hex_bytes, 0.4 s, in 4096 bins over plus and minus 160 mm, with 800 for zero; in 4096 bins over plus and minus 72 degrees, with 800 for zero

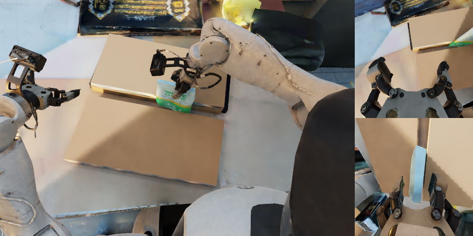R 71 681 390, -33 94 -8, 12 13 98, 65. L -282 600 341, 23 58 78, 95 3 -30, 120. Camera 868, 10 92 38, 99 -11 0

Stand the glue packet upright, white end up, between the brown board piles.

8017F57C07FF8067FE6A1800800800800800800000
